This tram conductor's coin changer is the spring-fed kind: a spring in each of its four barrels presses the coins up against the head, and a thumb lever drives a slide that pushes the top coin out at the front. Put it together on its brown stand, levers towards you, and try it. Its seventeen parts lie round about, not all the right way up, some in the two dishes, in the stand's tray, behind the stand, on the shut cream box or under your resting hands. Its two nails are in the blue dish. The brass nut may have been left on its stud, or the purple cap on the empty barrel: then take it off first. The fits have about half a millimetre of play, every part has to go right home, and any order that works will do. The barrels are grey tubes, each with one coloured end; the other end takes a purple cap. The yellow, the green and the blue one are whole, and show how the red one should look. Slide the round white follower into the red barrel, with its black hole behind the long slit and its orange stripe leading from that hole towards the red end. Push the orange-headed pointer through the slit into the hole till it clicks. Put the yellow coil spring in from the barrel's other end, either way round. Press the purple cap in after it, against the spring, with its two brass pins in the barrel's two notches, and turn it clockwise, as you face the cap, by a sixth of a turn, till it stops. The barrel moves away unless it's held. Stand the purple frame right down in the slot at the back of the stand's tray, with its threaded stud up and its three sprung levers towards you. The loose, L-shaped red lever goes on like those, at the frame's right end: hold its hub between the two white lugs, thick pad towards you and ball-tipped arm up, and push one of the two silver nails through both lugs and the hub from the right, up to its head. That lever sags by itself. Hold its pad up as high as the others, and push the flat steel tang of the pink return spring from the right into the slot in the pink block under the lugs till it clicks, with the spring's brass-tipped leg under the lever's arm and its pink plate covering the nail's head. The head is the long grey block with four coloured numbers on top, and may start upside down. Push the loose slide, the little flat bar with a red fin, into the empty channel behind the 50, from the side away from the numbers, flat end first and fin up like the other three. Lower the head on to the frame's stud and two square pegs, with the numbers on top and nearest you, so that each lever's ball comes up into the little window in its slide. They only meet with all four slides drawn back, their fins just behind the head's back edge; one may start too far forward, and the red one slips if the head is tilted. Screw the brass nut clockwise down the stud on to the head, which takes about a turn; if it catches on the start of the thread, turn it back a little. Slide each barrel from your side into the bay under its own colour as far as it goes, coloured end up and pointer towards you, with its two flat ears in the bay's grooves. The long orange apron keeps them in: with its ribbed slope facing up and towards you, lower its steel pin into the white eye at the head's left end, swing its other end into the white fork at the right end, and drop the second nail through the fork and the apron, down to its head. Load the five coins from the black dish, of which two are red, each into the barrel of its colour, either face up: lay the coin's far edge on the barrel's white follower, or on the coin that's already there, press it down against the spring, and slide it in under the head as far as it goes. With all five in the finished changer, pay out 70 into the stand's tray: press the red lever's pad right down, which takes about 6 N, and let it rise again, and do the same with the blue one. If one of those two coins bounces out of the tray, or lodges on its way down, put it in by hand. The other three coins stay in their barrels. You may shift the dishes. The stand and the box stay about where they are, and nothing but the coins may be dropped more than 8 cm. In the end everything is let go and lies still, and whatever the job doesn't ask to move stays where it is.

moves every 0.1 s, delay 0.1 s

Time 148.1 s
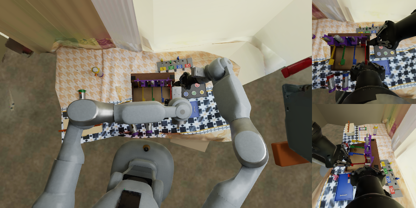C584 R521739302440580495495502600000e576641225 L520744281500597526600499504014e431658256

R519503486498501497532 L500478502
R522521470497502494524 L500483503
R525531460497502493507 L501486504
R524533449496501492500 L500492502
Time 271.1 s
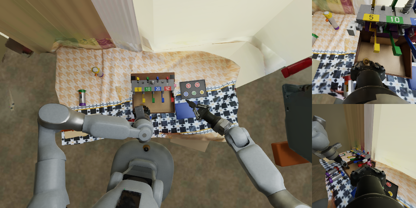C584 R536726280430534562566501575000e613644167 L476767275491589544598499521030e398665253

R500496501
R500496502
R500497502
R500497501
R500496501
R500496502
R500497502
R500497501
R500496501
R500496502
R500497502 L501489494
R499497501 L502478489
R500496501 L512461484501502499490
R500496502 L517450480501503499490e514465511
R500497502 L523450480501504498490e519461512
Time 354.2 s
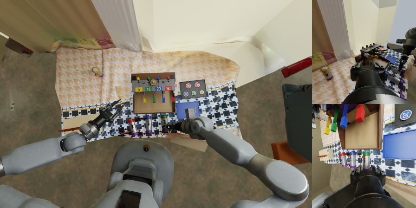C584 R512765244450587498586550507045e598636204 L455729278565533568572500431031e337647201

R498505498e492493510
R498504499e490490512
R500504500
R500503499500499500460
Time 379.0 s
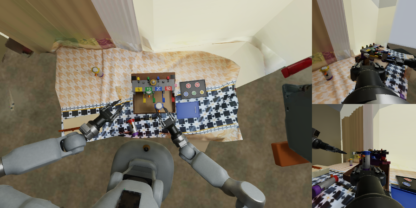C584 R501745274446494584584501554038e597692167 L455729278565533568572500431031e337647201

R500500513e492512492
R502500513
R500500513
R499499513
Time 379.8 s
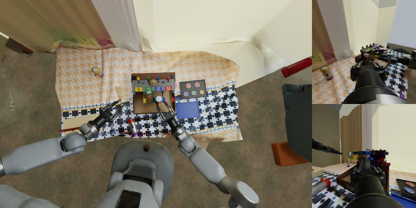C584 R501745283447494584584501554038e592698165 L455729278565533568572500431031e337647201

R499501506
R499500507e493509495
R499499507e492510493
R500500505
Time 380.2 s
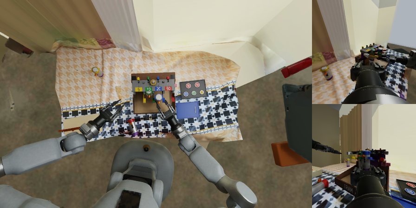C584 R501745285447494584584501554038e591700164 L455729278565533568572500431031e337647201

R500501502
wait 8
R499500501
R500500502
R500500502
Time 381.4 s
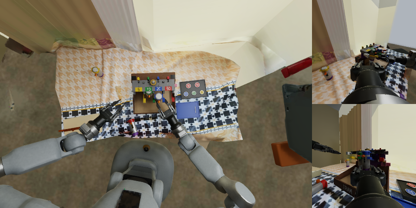C584 R500745286447494584584501554038e590701164 L455729278565533568572500431031e337647201

R500500503e495506495
R500500504e493508494
R501500504
R501501504
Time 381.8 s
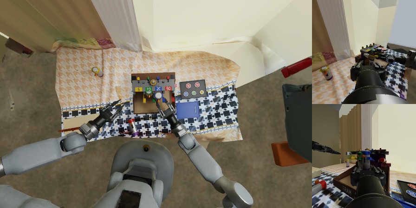C584 R500745287446494584584501554038e588703163 L455729278565533568572500431031e337647201

R501501505
R501500505
R500500505e493507495
R500500504e493507494
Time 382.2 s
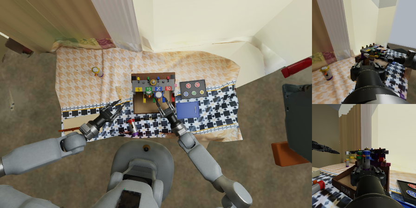C584 R500745289446494584584501554038e587704163 L455729278565533568572500431031e337647201

hold
hold
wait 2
R501501501
hold
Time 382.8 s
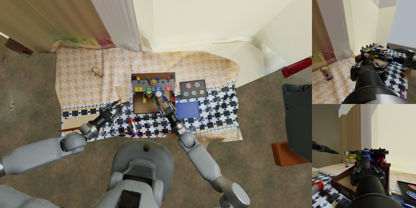C584 R500745289446494584584501554038e586705162 L455729278565533568572500431031e337647201

R500500503
R500499505
R500499505e493506497
R500499505e492507496
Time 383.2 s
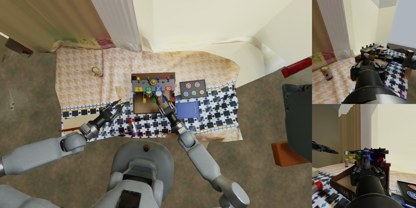C584 R500745291446494584584500554038e585706162 L455729278565533568572500431031e337647201

R501500503
R500500502
R500500502
R500500502
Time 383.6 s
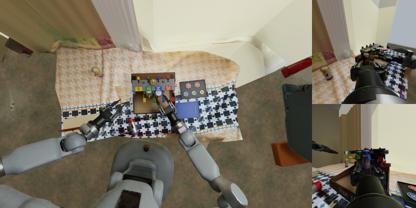C584 R500745291446494584584500554038e584707161 L455729278565533568572500431031e337647201

R500500502
R500500502
R500500502
R500500502
R500500502
R500500502
R500500502
R500500502
R500500502
R500500501
R500500500
R501500500498500499490
R501500499
Re499502493
R500499498499501500490e497503492
hold
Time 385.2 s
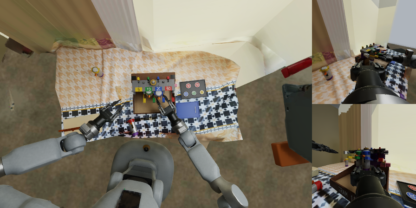C584 R500746290446496584584501554038e584707160 L455729278565533568572500431031e337647201

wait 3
R500499501
R500500503
R500500504
R500499505
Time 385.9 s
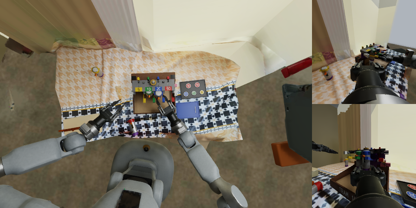C584 R500745291447496585585501553038e584708159 L455729278565533568572500431031e337647201

R501500503
R501500502
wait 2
R500499504
R500499506
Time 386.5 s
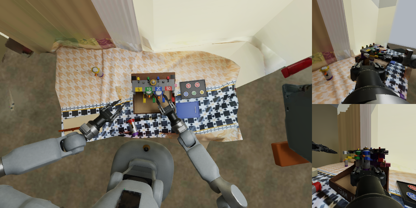C584 R500745292447496585585501553038e583708160 L455729278565533568572500431031e337647201

R500499504
R500500504
R500500506
R500499505
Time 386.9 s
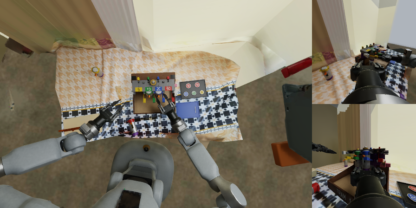C584 R500745294447496585585501553038e583708161 L455729278565533568572500431031e337647201

R500500502
Re497503497
Re497503497
hold
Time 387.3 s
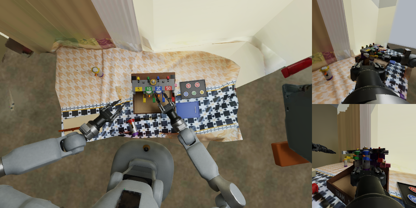C584 R500745294447496584584501553038e582709161 L455729278565533568572500431031e337647201

hold
hold
R500500501500500500514
R500500501500500500509
R500499500500500500508
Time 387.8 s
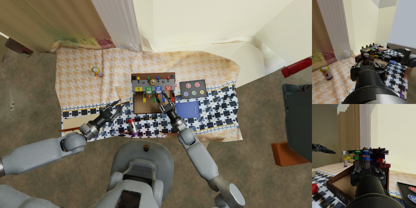C584 R500745294447496585585501553045e582709161 L455729278565533568572500431031e337647201

R501501499
R500502499
R500502499
R500502499
R500502499
R500502499
R505502490
R511502482
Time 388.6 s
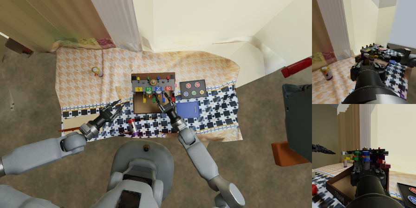C584 R501745294447496584585501553046e583708159 L455729278565533568572500431031e337647201

R516503472
R518502468499500500500
R505506467490498498507
R491508469481497497507e518481476
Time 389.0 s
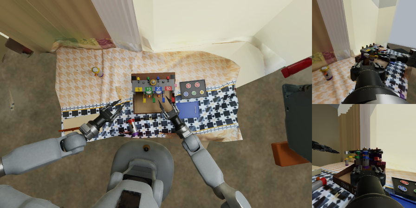C584 R507748282446503584584503553048e589703152 L455729278565533568572500431031e337647201

R475503468475495496505e516481482
R468503467471494496500
R466499468471494495500
R466500469470494495500
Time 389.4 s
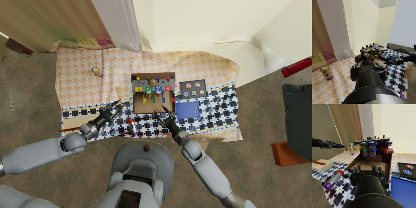C584 R497754268443543571582520554052e594698150 L455729278565533568572500431031e337647201

R466500469470494495500
R466500472471494495500
R466501473471494495500
R467503474471494495500e515451600
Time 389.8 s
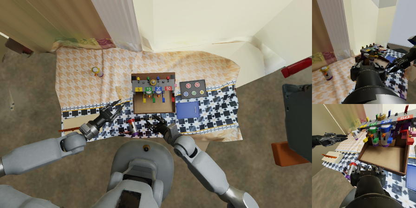C584 R483755254442572539580539546052e592695166 L455729278565533568572500431031e337647201

R474511470469492491500e507435611
R477514470467492489500e488434609
R481512476471493490500e476441592
R486511483477495491500e469446574
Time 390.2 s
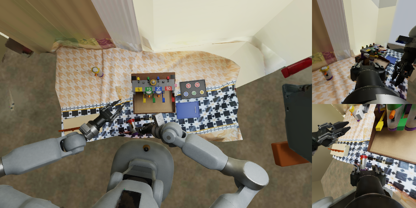C584 R471758241447585497580550534052e590677200 L455729278565533568572500431031e337647201

R493510491486497494500
R496508494492498496500
R499505496495499498500e489483517
R501502499e495487510
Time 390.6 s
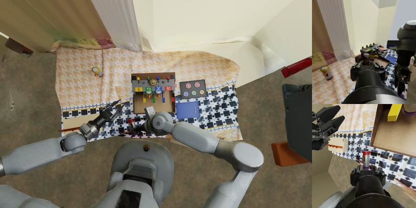C584 R468760237453586482581551529052e582665216 L455729278565533568572500431031e337647201

R503502502
R501502499
R501502499
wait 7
R497505499500500500492
R494509499500500500492
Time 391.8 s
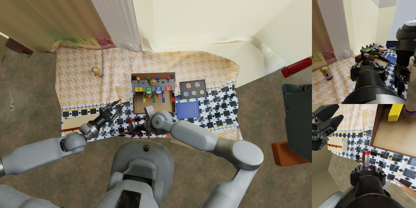C584 R468761238453587482582550529051e580662219 L455729278565533568572500431031e337647201

R493509498499500501494e491491511
R495507499e490484513
R500506502
R499505501
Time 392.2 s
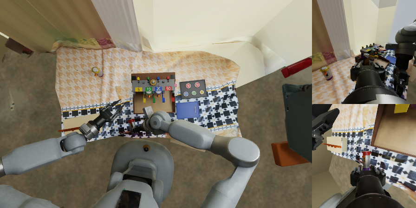C584 R466765237453586481581551528045e577660222 L455729278565533568572500431031e337647201

R497505500e492488509
R497505499e490483512
R499504500
R499504500
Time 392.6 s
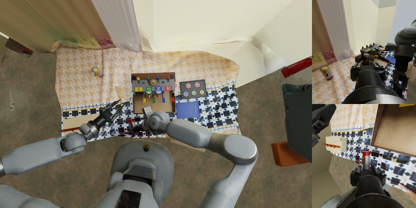C584 R465767237453586481581551528045e575657224 L455729278565533568572500431031e337647201

R499502499500501500460e495492505
R499501499500501500460e496492505
R501500500501499499462
R500499500500499500462
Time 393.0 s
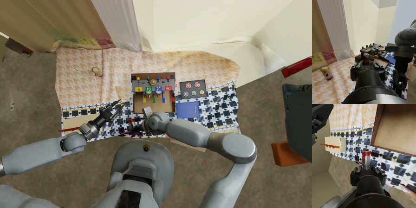C584 R465767237452586482582551528038e573655226 L455729278565533568572500431031e337647201

R500499500500500500462
hold
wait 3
R500487499
R500474499
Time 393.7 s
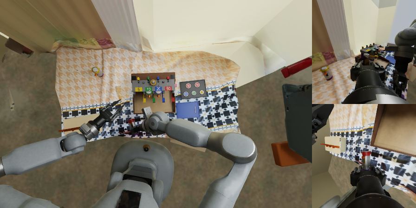C584 R465766236453586482582550527038e576653224 L455729278565533568572500431031e337647201

R507463492511501502490
R514458483522502504490e543472468
R520461470526502506490e552483454
R523467469528503506490
